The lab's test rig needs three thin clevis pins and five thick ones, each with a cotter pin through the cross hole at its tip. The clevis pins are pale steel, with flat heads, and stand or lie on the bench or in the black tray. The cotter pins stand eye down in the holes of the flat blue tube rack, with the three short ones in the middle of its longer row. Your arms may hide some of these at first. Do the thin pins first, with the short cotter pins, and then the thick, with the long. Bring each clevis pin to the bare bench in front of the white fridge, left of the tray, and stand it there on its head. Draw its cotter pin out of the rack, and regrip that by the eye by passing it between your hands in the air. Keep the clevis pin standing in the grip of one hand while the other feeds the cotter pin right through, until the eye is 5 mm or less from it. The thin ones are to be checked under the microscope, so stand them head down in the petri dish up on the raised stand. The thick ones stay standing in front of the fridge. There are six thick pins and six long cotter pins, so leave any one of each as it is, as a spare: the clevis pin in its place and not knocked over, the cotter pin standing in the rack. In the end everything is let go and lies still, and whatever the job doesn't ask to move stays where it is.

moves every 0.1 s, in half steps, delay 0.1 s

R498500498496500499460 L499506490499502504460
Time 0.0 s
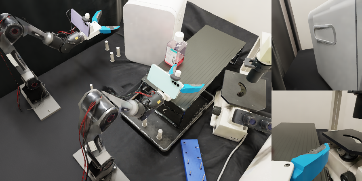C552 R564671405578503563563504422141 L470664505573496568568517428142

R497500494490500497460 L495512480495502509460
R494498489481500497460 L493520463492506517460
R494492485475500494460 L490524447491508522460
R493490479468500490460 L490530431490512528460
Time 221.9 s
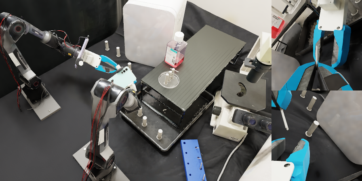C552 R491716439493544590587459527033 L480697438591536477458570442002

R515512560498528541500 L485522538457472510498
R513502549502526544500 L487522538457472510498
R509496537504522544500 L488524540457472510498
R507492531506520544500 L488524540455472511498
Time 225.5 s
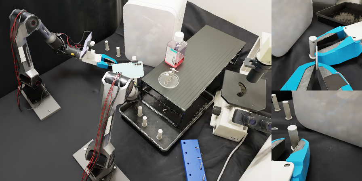C552 R492722461496538592600501504033 L476712461592539496496500400002

R502508514
R501508518
R502506512
R501504508
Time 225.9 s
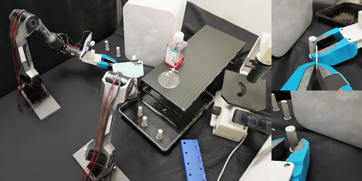C552 R492722463496538592600501504033 L476712461592539496496500400002

R503504504
R502504502
hold
hold
hold
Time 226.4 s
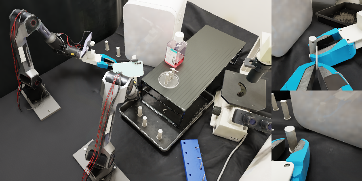C552 R492723463497538592600501503033 L476712461592539496496500400002

hold
hold
hold
R500500500500500500466 L502502500
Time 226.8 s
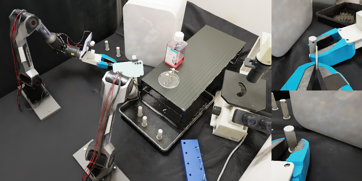C552 R492723463497539592600501503033 L476712461592539496496500400002

R500500500500500500466 L507504503
R500498500500500500481 L510506503
R498500500500500500483 L511504505
R498500500500500500483 L513502504
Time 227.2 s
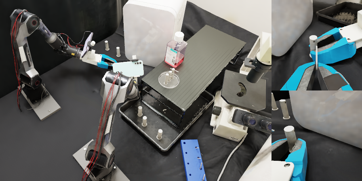C552 R492723463497539592600501503017 L477713462592539496496499400002

R500500498500500500483 L515500504
L512502502
L510502503
L507504503
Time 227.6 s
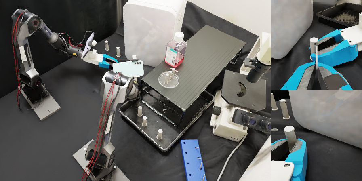C552 R492723463497539592600501503017 L479713462592538496496499400002

L504504501
L500506502
L500506502
L500506502
L500506502
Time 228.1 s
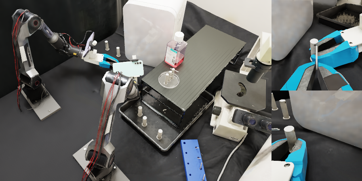C552 R492723463497539592600501503017 L479712462593538496496500400002

L500506502
L498506502
hold
hold
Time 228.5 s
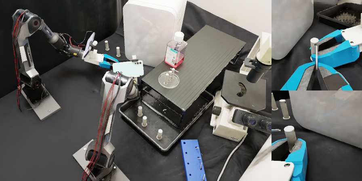C552 R492723463497539592600501503017 L479713462592538496496499400002

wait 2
L502500502
L506500501
L508498503
L510498503
L510498503
L508498501
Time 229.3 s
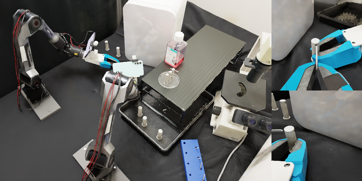C552 R492723463497538592600501503017 L480713462592539496496500400002

L506500501
L504500501
hold
L502500502
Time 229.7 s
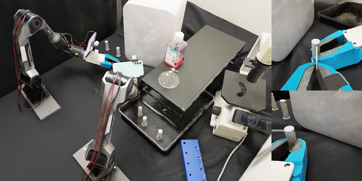C552 R492723463497538592600501503017 L481714463592539497496500400002

L503500504
L503500504
hold
L503500504
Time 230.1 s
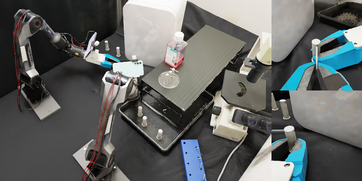C552 R492723463497538592600501503017 L481714463592539496496500400002

L501500504
L501502506
L501502506
hold
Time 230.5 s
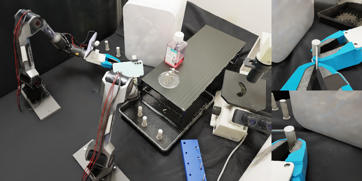C552 R492723463497538592600501503017 L482714463592538496496500400002

hold
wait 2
L500500498499492508498
L499496496498486514498
L497496496499480520498
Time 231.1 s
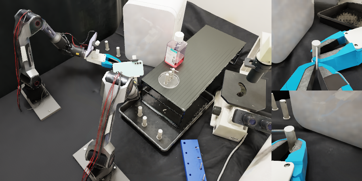C552 R492723463497538592600501503017 L482713463591541498498500400002

L495496495497476521498
L495496495497476521498
L493496495495476521498
L493496495495476521498
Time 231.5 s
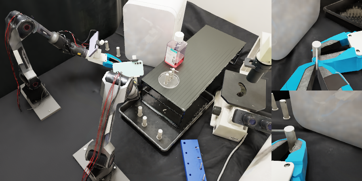C552 R492723463497538592600501503017 L482712462586551508510499400002

L495494495497476523498
L500496498498484516498
L504498501501492508498
L510500501
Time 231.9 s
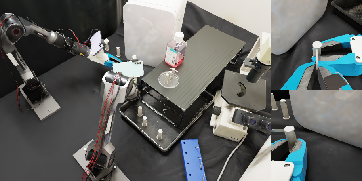C552 R492723463497538592600501503017 L483712461580559515520497402002

L514502502
L521502505
L521502505
L515500504
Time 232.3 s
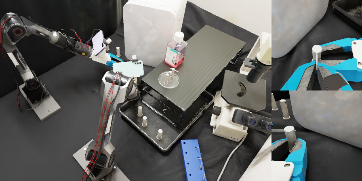C552 R492723463497538592600501503017 L486712461580559515520498402002

L513502504
L512502502
L512500502
L512500502
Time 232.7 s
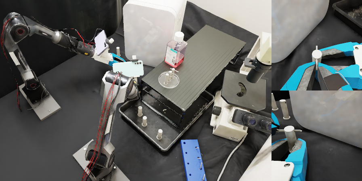C552 R492723463497538592600501503017 L489712462579559515520498402002

L512500502
L506502501
hold
hold
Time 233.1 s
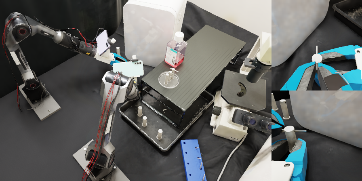C552 R492723463497538592600501503017 L490712462579559515520499402002

hold
R500500502500500500514 L500500498500500502514
R500500500500500500512 L500500500500500502512
R500500500500500500509 L498500500500500502508
L499498496
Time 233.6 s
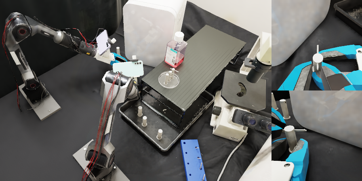C552 R492723463497539592600501503028 L490712463579560516521499402013

L501498496
L502498498
L489492495
L475486496500500498500
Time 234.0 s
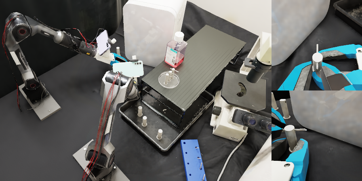C552 R492723463497539592600501503028 L490712462579560516520499402013

L463476495
L453472495
R501494492 L448474518
R501490482 L445482538499502496500
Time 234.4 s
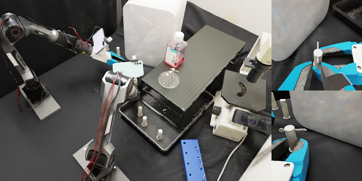C552 R492723463497539592600501503028 L484708463579559517520500402013

R501488476 L446488546
R502478469 L449494552501504494500
R503466465 L451496554501504492500
R503460463 L452498560501504492500
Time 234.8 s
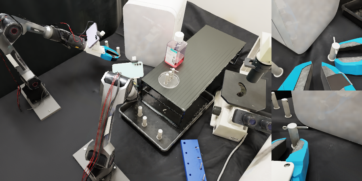C552 R492721458497540592600501503028 L475705474581557518521500402013

R500468474 L467504537499506496500
R497458476497500492500 L472506541501506494500
R490448475491500483500 L471502551501508492500
R488444473491500479500 L470502555501508490500
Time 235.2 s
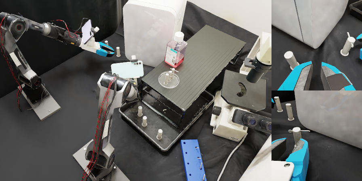C552 R492713454499540592600496503028 L469707483582555516520499402013

R478440473488500473500 L476508558503506490500
R476438471483500468500 L486514555503508490500
R482456476484500474500 L493510537503508492500
R485452478484502474500 L506510525503506492500
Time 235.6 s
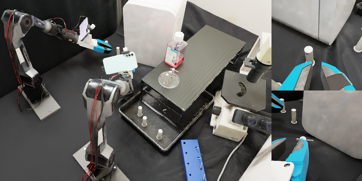C552 R488702450504546589598481506028 L465710493584551515518499402013

R485440480484502472500 L514512514503504493500
R490446485488502475500 L515510508501504494500
R490442475486498474500 L511500505
R491440463481496468500 L510492501
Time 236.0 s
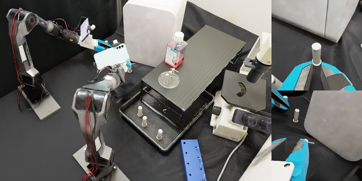C552 R486695447510551585595469507028 L466713495585551514517500401013

R506446441476494463500 L508490497
R512452428476490459500 L508490497
R510472446482492472500 L508490497
R516486443482492476500 L506492499
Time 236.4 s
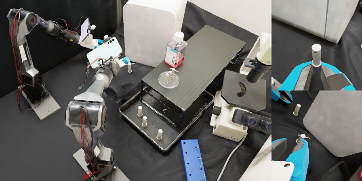C552 R487686436519559579586451516028 L467712495586550514516500401013

R521486436482488472500 L502496500
R518488443484488476500
R523494436484486476500
R530502425482486474500
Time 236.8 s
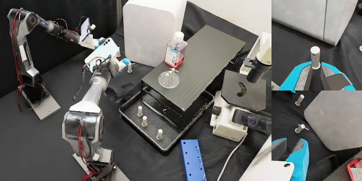C552 R490682428521562576577442526028 L467712495586549513516499401013

R528506427482488474500
R530510425482486474500
R533512420482488476500
R535510420482486474500
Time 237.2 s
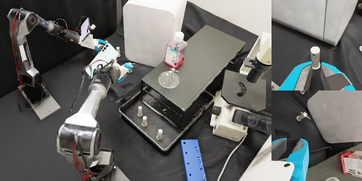C552 R495681416525565572566434537028 L467712495586549513516499401013

R533512418484486476500
R534514416484488474500
R534514416484488474500
R536516416484490474500
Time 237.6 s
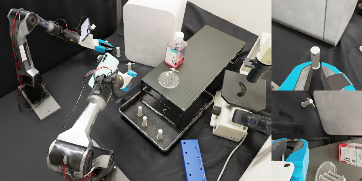C552 R501682402529566569553429546028 L467712495586549513516499401013

R538516416484490476500
R537516418486490476500
R535518418486492474500
R535518418486494474500
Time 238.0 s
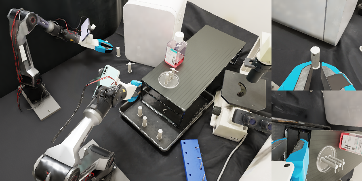C552 R507683389535566566541425553028 L467712495586549513516499401013

R537518418486498476500
R524514444489498483500
R523516446488500484500
R528518439487502482500
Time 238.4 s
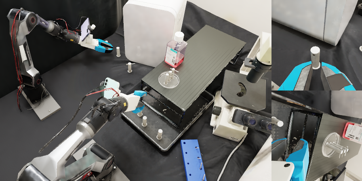C552 R512684378542565563532424557028 L467712495586549513516499401013

R535522424485504478500
R526520444486502484500
R523518446486502484500
R528514439486506484500
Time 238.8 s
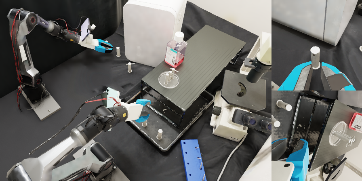C552 R518686368551564558525425561028 L467712495586549513516499401013

R535516424481510481500
R523514446486506486500
R523514446484506488500
R527516437480508489500
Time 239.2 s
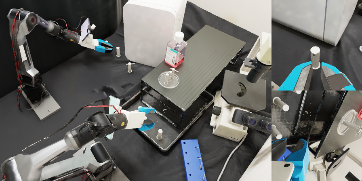C552 R523687357561562550522427565028 L467712495586549513516499401013

R536518426476512487500
R523514448482508490500
R523514448483508496500
R531514435479508497500
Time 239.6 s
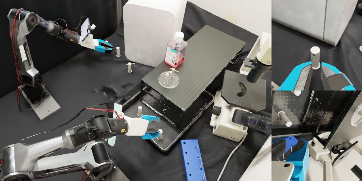C552 R527689347567563539523433570028 L467712495586549513516499401013

R537518422473510498500
R525514452482504499500
R524512454484502502500
R530514443483504507500
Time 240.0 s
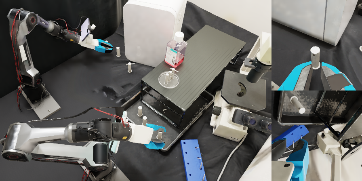C552 R532691337570566527526441576028 L467712495586549513516499401013

R538514428479504507500
R529506451484502504500
R529506449486500504500
R534508443487500506500
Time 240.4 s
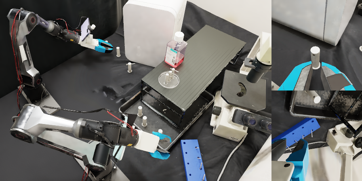C552 R536693327568571519531450581028 L467712495586549513516499401013

R542508427485500508500
R531504451489498506500
R531506449491496505500
R534512443493494505500
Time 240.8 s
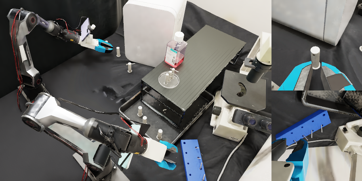C552 R542695317565575513533457584028 L467712495586549513516499401013

R540516429491492507500
R529510451493494505500
R529512451494492503500
R531516449494492503500
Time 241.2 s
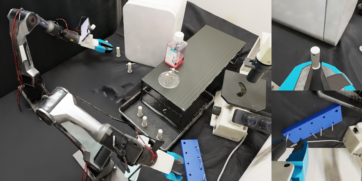C552 R546698307561579512533462586028 L467712495586549513516499401013

R536516444492488501500
R527508462494492501500
R523508466496494499500
R524510468498494498500
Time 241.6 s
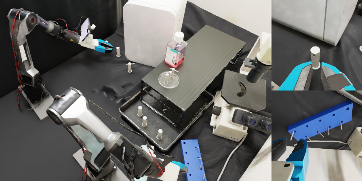C552 R550701301559580512529465589028 L467712495586549513516499401013

R524512468498494498500
R522508471495494497500
R519506475
R516506482
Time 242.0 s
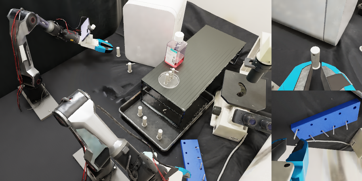C552 R553703297559580513525467591028 L467712495586549513516499401013

R516508484
R516510486498498498500
R516510486
R514508486
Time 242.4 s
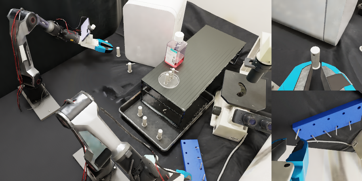C552 R554705295559580513524467591028 L467712495586549513516499401013

R512504488
R509500491
R507498493
R507498493
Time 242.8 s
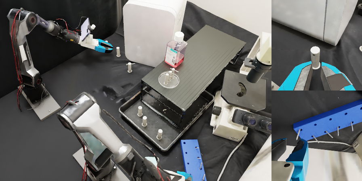C552 R554706295559580513524468592028 L467712495586549513516499401013

R507498493
R507498493
R505498495
R504498497
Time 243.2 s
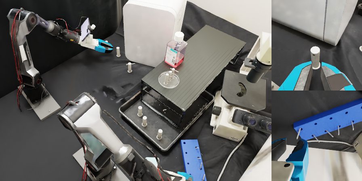C552 R555706294559580513524467591028 L467712495586549513516499401013

hold
hold
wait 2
R503510506496500501487 L500500500500500500525
R507520509492500503487 L500500500500500500525
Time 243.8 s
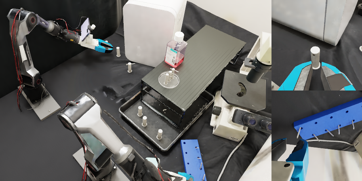C552 R556705293560579512524468592022 L467712495586549513516499401026

R514536514490500503493 L510506501500500500513
R512550516491500505500 L519510503
R506544513493500505500 L517510506
R503536510 L523512505
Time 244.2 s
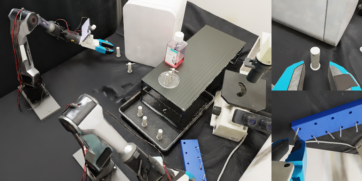C552 R559710295559580508524473593016 L469713495587548513516498401039

R503528508 L523514507
R501524506 L523516509
R501522508 L520516511
R497518510 L512512510
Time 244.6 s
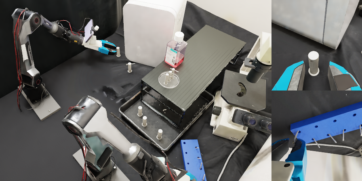C552 R561713295559581506525474593016 L473715495587548512515498401039

R495514511 L511512508
R493512509 L511512508
R491510509 L513512508
R491510509 L513512508
